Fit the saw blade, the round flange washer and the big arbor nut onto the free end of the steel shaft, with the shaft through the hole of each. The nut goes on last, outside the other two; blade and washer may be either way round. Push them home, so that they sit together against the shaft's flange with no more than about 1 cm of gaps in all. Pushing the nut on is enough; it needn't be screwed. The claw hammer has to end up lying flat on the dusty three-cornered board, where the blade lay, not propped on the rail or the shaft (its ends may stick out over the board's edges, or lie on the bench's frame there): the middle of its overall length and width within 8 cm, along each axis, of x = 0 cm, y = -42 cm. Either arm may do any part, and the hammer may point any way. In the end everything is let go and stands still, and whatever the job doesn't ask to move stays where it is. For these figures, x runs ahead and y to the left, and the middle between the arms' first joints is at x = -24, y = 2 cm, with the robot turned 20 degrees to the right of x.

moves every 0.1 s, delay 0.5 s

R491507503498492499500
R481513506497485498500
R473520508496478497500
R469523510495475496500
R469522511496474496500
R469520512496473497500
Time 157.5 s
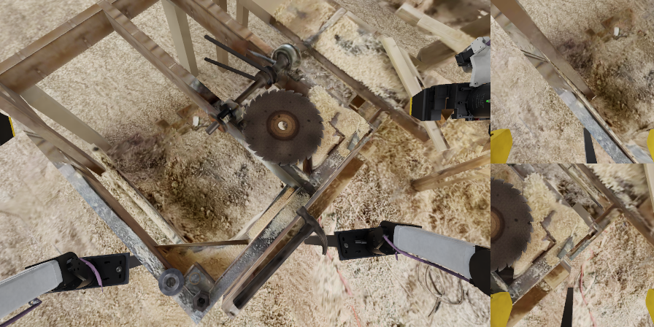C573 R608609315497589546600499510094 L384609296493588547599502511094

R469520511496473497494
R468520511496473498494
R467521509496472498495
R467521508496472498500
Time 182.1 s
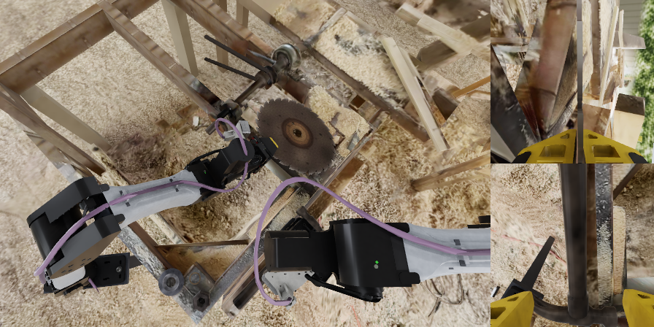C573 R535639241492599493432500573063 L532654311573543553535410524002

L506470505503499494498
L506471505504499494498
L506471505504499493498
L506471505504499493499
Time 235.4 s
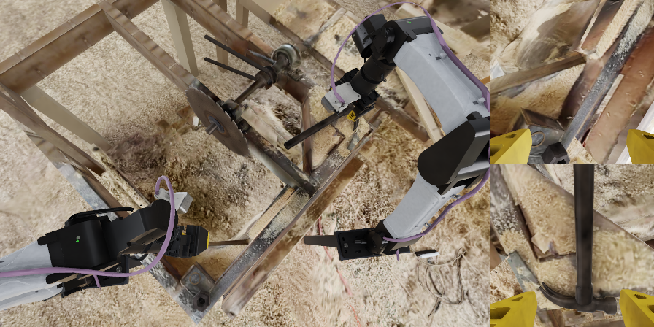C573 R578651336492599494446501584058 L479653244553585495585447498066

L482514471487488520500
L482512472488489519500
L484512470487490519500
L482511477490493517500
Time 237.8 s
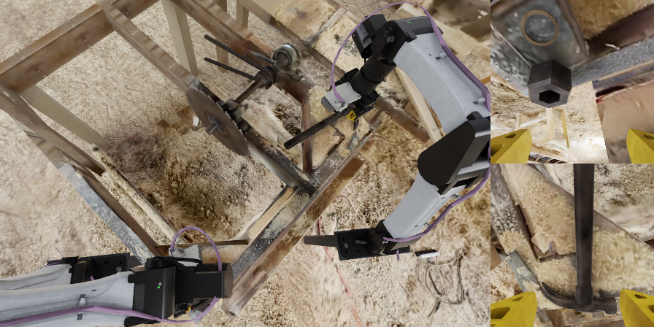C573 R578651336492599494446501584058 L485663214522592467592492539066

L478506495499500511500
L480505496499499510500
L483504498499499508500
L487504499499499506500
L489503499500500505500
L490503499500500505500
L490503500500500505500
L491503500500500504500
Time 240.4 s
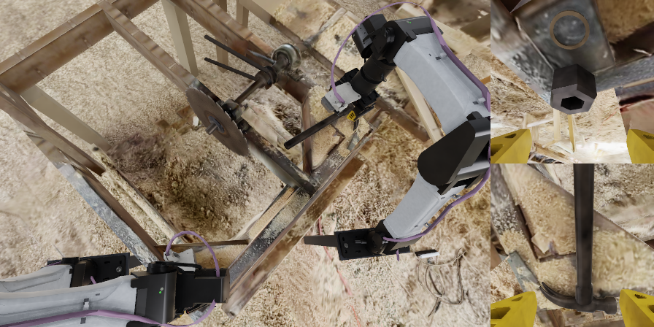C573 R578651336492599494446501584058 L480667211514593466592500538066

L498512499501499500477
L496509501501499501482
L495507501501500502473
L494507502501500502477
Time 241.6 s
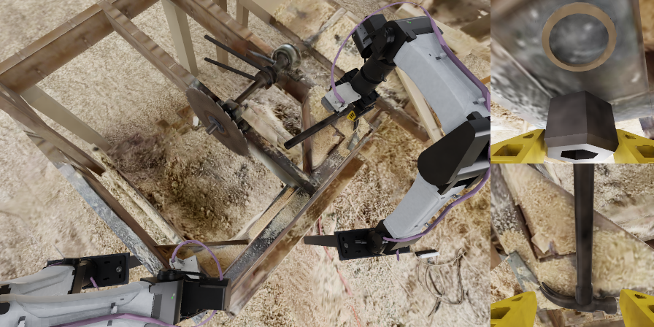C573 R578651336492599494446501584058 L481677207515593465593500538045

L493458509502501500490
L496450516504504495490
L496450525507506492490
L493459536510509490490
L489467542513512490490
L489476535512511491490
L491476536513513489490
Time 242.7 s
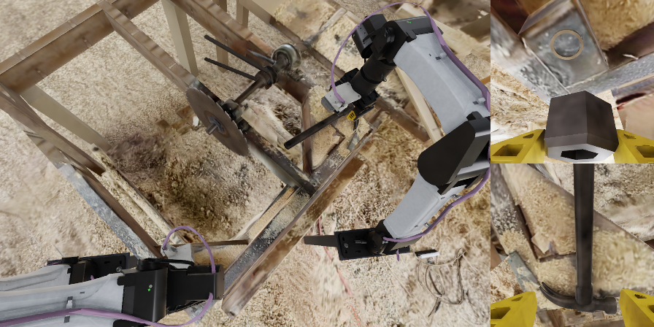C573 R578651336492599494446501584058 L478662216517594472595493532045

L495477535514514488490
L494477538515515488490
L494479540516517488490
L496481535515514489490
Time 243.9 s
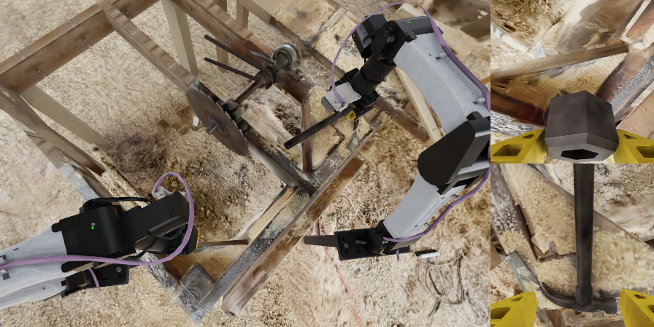C573 R578651336492599494446501584058 L471653248532595492594468493045

L503502541521512497490
L501505545522512498490
L502504548524513499490
L503502543522511498490
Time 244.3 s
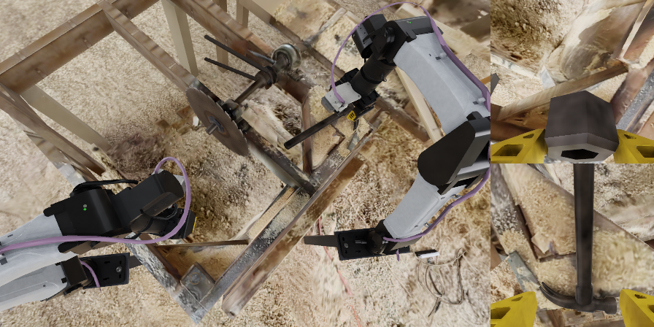C573 R578651336492599494446501584058 L470652259535594501591466477045

L503502547524512499490
L503502550525513499490
L503500546523511498490
L503501549524511498490
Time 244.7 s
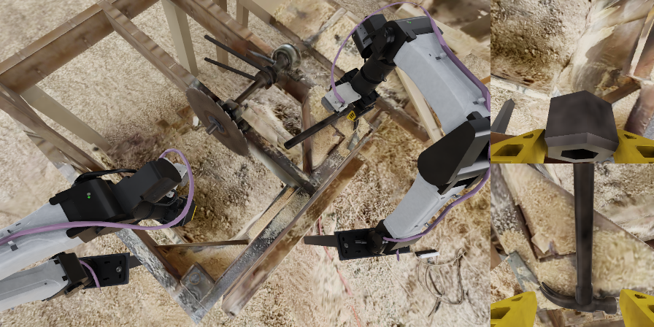C573 R578651336492599494446501584058 L469656269535593511588471462045

L504500551526512498490
L505497547524511498490
L507497550524510498490
L510495554524510497490
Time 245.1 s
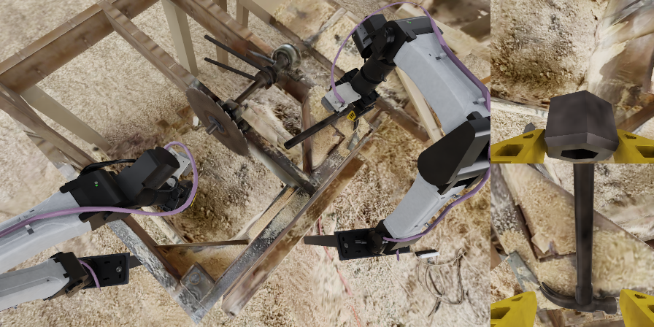C573 R578651336492599494446501584058 L468660280534591521584480450045

L509494548522508496490
L511494548520506495490
L514491545518504494490
L516491546517503493490
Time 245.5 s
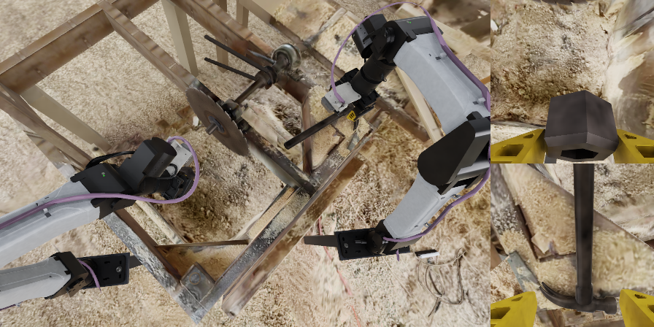C573 R578651336492599494446501584058 L467665289536588530579489439045

L514486538515502493490
L517479537515502491490
L519474536515502490490
L519475536515502490490
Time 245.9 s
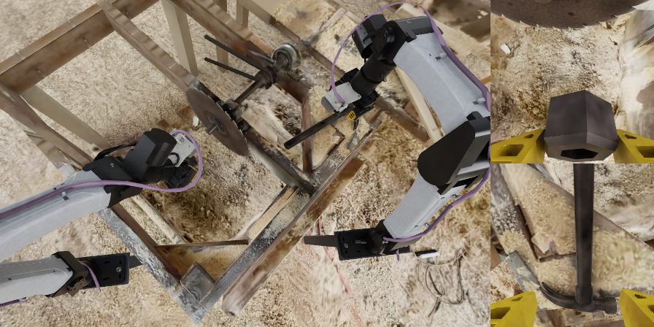C573 R578651336492599494446501584058 L468669300537585537575496434045

L517477534513501491490
L515477531513501492490
L515476531512501492490
L514476530512501492490
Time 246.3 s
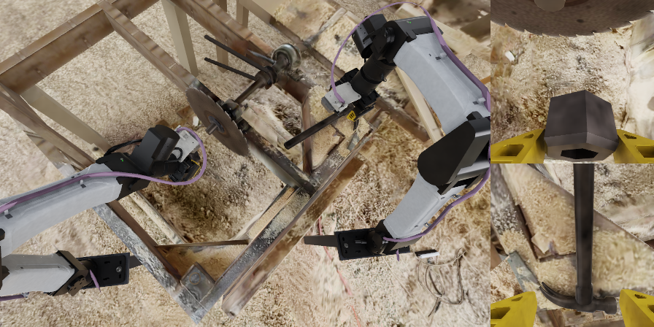C573 R578651336492599494446501584058 L469673305538584540574498433045

L514476530512501492490
L513476528512501492490
L512475525511501493490
L511474523511501493490
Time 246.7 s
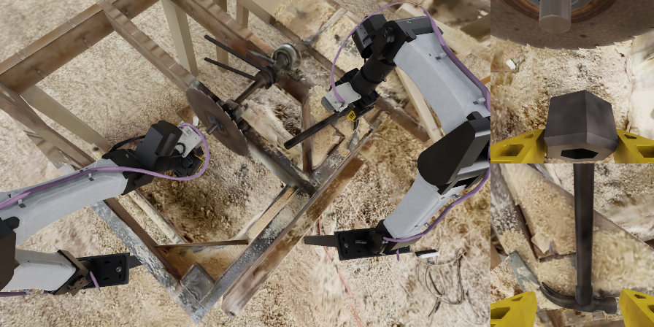C573 R578651336492599494446501584058 L471674308540582541574498433045

L511473522511500493490
L510474521511500493490
L510475521511500493490
L509475521510500493490
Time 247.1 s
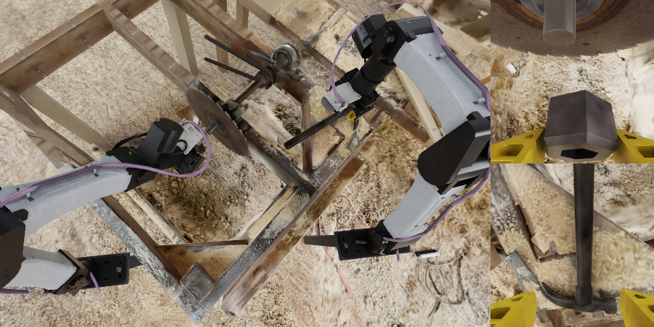C573 R578651336492599494446501584058 L472675311541581542574498433045

L509476520510500494490
L509476520510500494490
L509476520510500494490
L509476520510500494490
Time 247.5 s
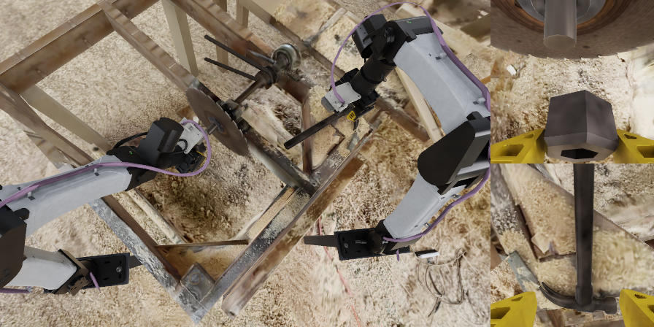C573 R578651336492599494446501584058 L473674311541580543574498432045

L509476520510500494490
L509476520510500494490
L508478519509500494490
L506482514508500495490
L504488508505500497490
L502492504503501498490
L502493503
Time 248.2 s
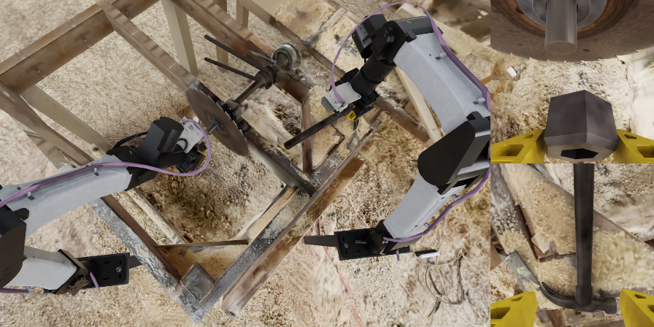C573 R578651336492599494446501584058 L473673313542579545574499432045

L502493503
L502493502
L502494502
L502494502
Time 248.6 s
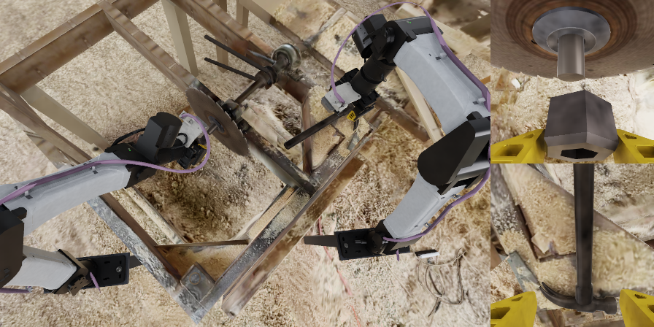C573 R578651336492599494446501584058 L475670316544576548574500433045

L502494502
L502494502
L502494502
L502494502
L501495502
L500496501
L500496501
L500496500
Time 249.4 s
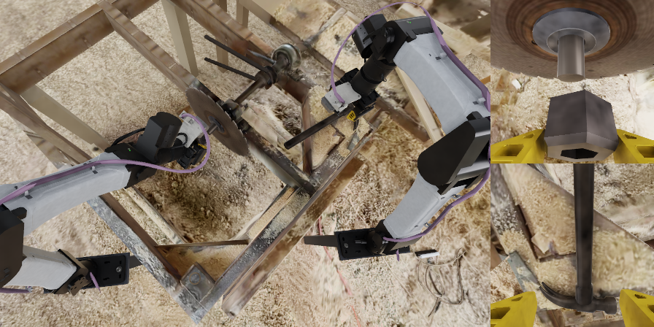C573 R578651336492599494446501584058 L475670316545575548574500432045

L500496500
L500496500
L502497503
L503497505
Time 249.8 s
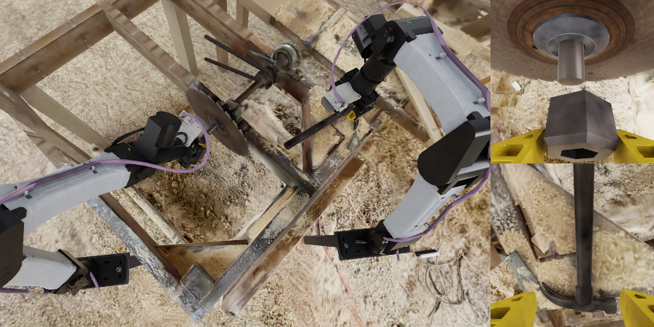C573 R578651336492599494446501584058 L475669316545575549573500432045

L504497506
L505498508
L505502508
L504506507
L504508506
L504508506499499501490
L504507505
L504507506
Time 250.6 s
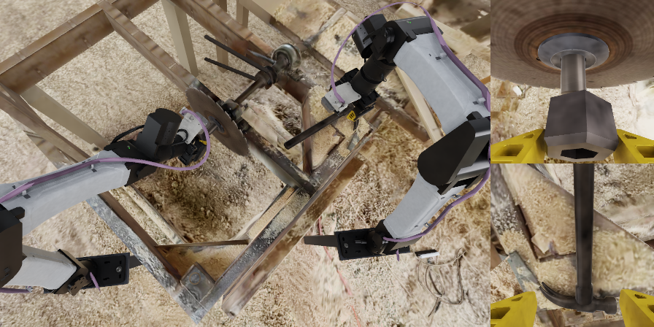C573 R578651336492599494446501584058 L477667319547573551573500432045

L505506507
L505505506
L500500500500500500490
hold
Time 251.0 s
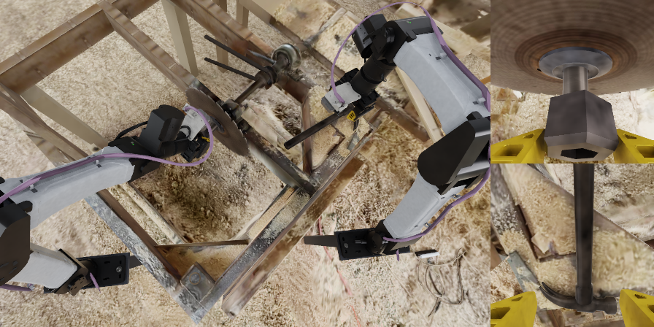C573 R578651336492599494446501584058 L478668321547573550573500432045

hold
hold
L499504500499500500490
L498507499
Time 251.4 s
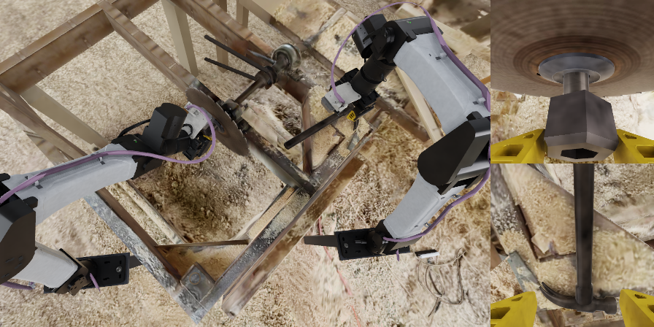C573 R578651336492599494446501584058 L479668322546573550573500432045

L498510499499500501490
L497513499
L498517499
L498520500
L499522500500500500490
L500522500502500499490
L501518500506500496490
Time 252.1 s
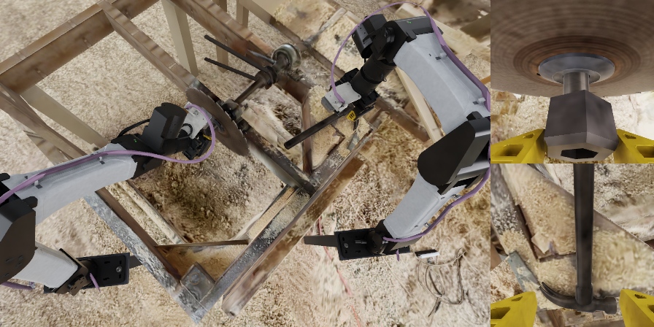C573 R578651336492599494446501584058 L478668322547573550573500432045

L501514500510499493490
L500512499512499492490
L500511499512499491490
L501510500512499491490
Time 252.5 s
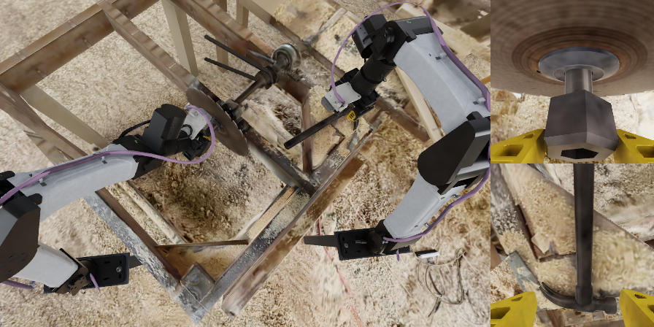C573 R578651336492599494446501584058 L478671322547572551573500432045

L502509501512499491490
L502508502512500491490
L502507501512499491490
L503506502510499493490
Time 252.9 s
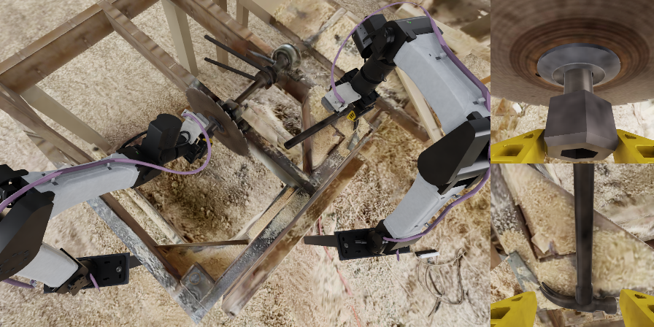C573 R578651336492599494446501584058 L479672322553561559573502432045

L504505503508499494490
L505505504505499497490
L506504505503499498490
L507504506
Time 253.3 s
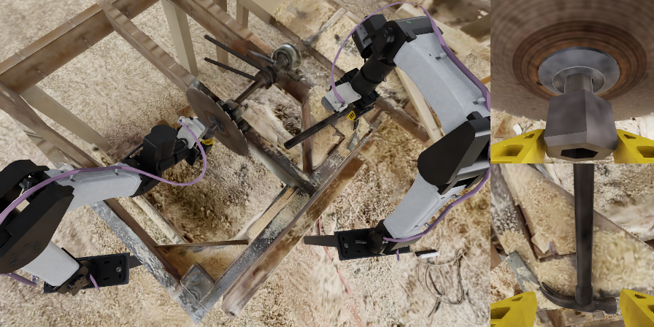C573 R578651336492599494446501584058 L480673324559547566573504432045

L509504508
L510503509
L509504508
L509505508500499500490
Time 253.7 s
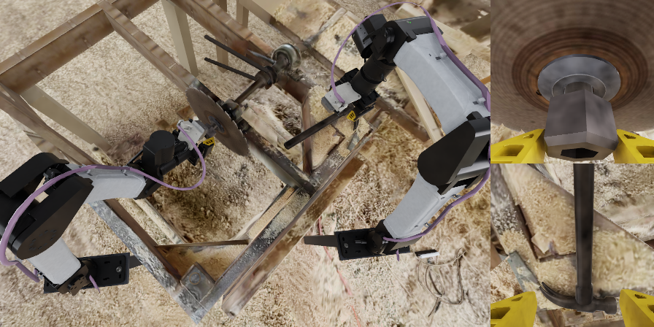C573 R578651336492599494446501584058 L481673325561540568573504432045

L509504509
L511504511
L513503513
L514503514
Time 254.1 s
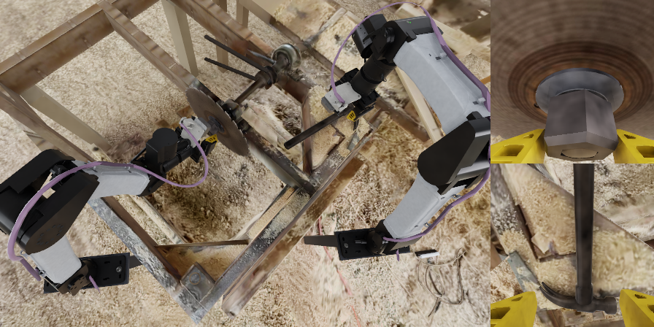C573 R578651336492599494446501584058 L483673328562538569573504432045

L500500500500500500490
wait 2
L502501499
L502501499
L501501499
L501501499500500500508
L501501498
L500500497500500500517
L499500497500500500517
L491497487499500501515
L482496478498500502506
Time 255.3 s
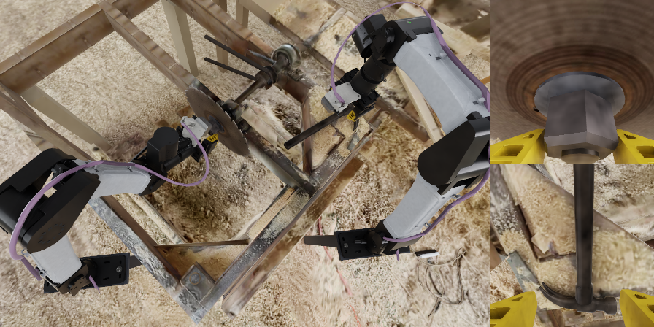C573 R578651336492599494446501584058 L483673328562538569573504432045

L474490466494500504500
L471486461491500506500
L472482457485499511500
L472487453478499516500
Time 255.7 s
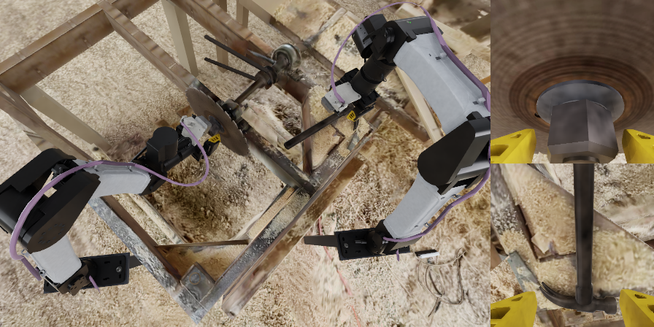C573 R578651336492599494446501584058 L484671328563535569573505432063

L471496448472499520500
L469506444467498524500
L476521455470498521500
L480533467476497518500
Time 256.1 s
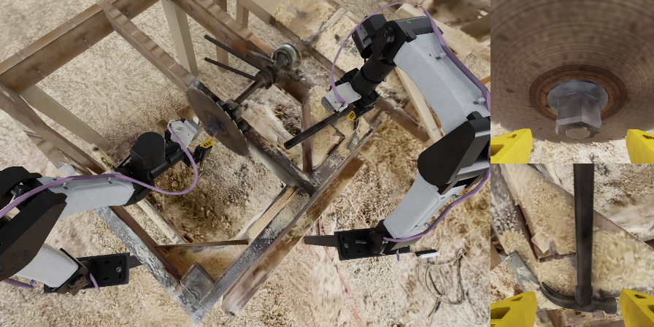C573 R578651336492599494446501584058 L477658320563534570573505432065

L482543477480497515500
L485540482484497512500
L490530486488498509500
L492525489491498507500
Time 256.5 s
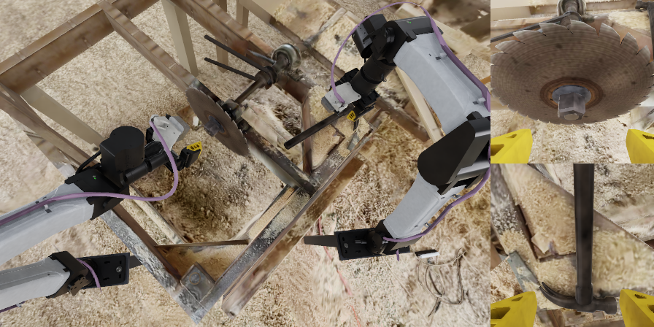C573 R578651336492599494446501584058 L473644311561546565572503430065

L493523490492498506500
L493522491492498506500
L493522491492498506500
L493522491492498506500
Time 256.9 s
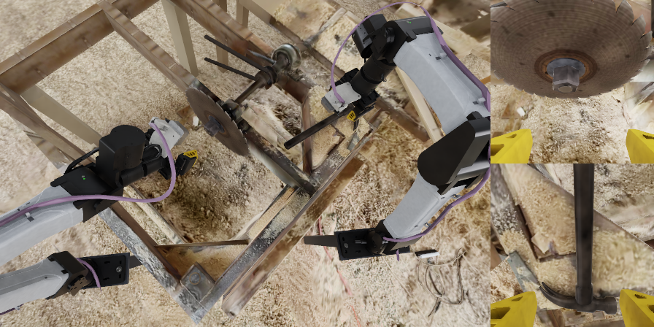C573 R578651336492599494446501584058 L470648306556559559572501431065

L493522490492498506500
L493522490492498506500
L494520491493498506500
L495519492494498505500
L495518492494499505500
L495517493494499504500
